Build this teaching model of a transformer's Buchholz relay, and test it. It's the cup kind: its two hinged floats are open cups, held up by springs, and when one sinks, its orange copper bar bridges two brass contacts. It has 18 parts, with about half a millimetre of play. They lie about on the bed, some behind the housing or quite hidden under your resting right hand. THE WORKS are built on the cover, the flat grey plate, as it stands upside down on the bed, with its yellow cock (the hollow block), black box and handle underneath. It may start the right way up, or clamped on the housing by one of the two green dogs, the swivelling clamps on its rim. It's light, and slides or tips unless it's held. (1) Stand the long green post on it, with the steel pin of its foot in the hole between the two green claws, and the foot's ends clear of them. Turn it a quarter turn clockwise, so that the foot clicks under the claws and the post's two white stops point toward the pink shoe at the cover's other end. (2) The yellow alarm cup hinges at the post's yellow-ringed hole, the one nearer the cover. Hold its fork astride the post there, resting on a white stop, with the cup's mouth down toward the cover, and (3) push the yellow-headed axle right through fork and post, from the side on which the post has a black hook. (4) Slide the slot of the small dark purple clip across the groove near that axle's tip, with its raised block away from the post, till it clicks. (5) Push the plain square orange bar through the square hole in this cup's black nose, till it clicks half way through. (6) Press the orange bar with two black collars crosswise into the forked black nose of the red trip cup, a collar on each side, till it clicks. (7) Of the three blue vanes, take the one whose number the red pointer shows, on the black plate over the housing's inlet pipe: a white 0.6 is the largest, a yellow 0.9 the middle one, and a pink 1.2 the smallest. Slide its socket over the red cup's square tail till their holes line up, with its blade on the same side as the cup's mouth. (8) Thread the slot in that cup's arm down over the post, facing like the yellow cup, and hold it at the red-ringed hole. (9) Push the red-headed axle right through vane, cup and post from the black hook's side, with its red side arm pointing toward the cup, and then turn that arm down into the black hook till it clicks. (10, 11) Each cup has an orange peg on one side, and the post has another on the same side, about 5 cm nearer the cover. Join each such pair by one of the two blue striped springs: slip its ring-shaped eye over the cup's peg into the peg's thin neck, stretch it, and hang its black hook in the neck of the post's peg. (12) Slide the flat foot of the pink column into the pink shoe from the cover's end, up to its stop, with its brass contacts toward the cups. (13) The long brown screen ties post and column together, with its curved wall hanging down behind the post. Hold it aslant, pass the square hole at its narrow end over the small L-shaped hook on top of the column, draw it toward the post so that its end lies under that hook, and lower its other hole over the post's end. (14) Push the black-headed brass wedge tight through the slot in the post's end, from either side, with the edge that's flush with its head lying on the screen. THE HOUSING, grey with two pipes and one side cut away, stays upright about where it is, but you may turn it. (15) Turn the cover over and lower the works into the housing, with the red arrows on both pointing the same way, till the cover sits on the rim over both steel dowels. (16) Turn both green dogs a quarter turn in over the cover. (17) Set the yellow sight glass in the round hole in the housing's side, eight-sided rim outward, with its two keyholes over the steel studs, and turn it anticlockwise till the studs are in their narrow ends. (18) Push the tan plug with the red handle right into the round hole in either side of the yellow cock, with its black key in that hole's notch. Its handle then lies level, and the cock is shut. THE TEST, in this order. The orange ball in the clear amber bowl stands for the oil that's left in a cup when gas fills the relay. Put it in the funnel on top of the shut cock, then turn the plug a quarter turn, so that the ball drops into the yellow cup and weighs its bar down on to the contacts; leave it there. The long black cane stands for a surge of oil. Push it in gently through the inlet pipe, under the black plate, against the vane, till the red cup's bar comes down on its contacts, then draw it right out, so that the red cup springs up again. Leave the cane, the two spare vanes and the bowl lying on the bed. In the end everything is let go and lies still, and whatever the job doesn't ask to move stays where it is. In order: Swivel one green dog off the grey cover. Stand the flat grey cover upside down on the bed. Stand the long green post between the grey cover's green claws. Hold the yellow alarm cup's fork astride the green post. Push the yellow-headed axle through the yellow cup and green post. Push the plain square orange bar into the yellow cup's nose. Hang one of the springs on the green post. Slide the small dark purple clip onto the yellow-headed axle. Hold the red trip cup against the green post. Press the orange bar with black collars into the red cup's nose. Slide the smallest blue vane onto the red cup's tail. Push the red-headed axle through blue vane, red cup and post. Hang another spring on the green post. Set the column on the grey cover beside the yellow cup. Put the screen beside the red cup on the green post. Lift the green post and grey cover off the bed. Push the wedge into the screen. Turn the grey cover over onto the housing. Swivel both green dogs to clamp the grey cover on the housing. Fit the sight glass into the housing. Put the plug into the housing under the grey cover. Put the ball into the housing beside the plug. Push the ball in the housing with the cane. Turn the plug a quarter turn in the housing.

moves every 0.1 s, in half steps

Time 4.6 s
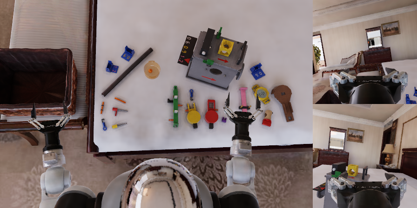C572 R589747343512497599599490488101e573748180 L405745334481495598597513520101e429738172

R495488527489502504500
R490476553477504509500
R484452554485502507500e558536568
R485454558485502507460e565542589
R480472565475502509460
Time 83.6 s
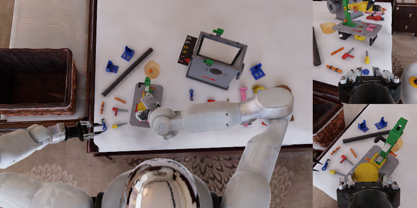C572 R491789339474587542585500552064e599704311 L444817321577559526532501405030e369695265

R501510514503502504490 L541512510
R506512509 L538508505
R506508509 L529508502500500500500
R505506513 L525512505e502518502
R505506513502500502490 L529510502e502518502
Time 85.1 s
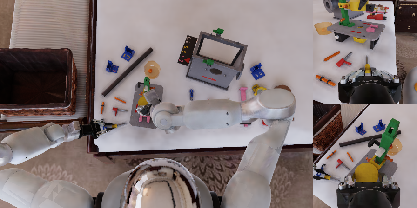C572 R492791346473586543585501552064e600705310 L457822325576559527532501405015e372702269

R504500507 L498502498500500500486
R503500505 L498502498500500500486
R503500504 L500502498500500500486
R503500504
hold
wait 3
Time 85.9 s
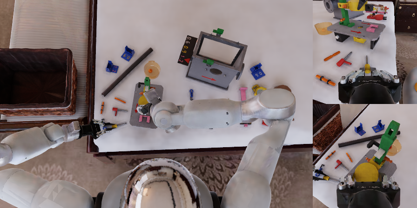C572 R492792347473586543586501552064e600705310 L457822325576558527533501405015e372701269

hold
L500472498
L500444498
L505414515500502498490
L513402526499506496490
L521394543501510494490
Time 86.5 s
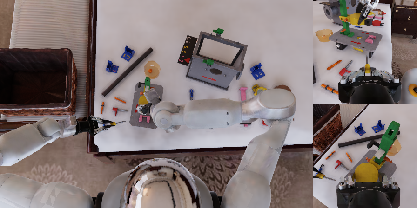C572 R492792347473586543586501552064e600705310 L457807325578559522529498404015e369695263

L522394551498514492490
L527400566498516492490e505498513
L528408578500518492490e511508533
L530430578502518491490
L527452574503518495490
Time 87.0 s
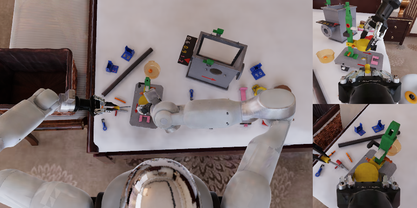C572 R492792347473586543586501552064e600705310 L464788339584554507513494401015e371694270

L523460567503516495490
L528472570505516495490
L528488572507518496490
L530494568505516497490
L518494548504508497490
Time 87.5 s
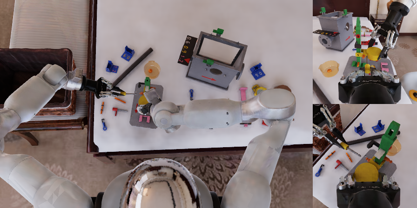C572 R492792347473586543586501552064e600705310 L470784354586552496498496400015e381699287

L513506534504506499490e524524528
L511514526504508499490e525528526
L517514525504508497490
L512512522504506497490
L510508518
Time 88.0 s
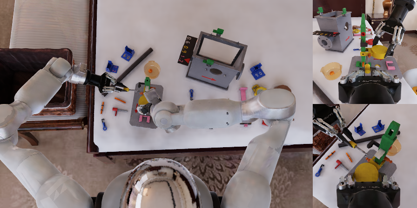C572 R492792347473586543586501552064e600705310 L473788359585551492492499400015e387704294

L507506517502502500490
L507504513504504499490
L509504513
L507506513502504498490
L506504511
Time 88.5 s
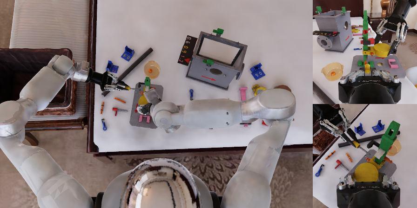C572 R492792347473586543586501552064e600705310 L474790362585551490488500401015e391706297

L506500509
L503496504
L503494504
L503494504
L503494504
L502494502
L502494502
L504494501
L504494501
L502494502
L502494502
L502494502
L502494502
R502498498498500498490 L505494503
R502498498498498498490 L507492503
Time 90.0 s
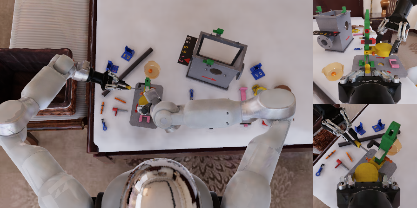C572 R492791346473587542585501552064e600705310 L474790362586551490488500401015e392707298

L509492502
L509490502
L509490502
L509492502
L505494503
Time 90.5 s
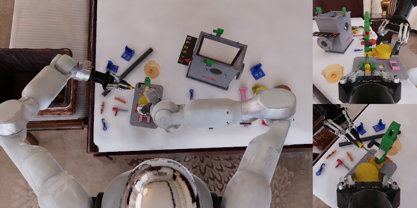C572 R492791346473587542585501553064e600704310 L476789362586551490488500401015e392706298

L503494504
L503494504
L502494502
L502496502
L500496502
L499496504
L499496504
L501496504
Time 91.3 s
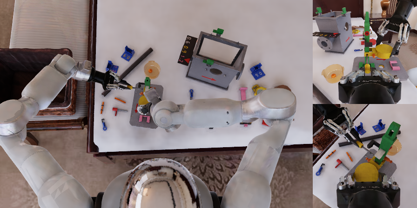C572 R492791346473587542585501552064e600704310 L476789362586551490488500401015e392706298

L502496502
L502496502
L502496502
L500496502
L500496502
R500502500
L502498502
L504498501502498500490
L506498499
L505498497
Re497488505 L508500498
Re497488505 L510500498
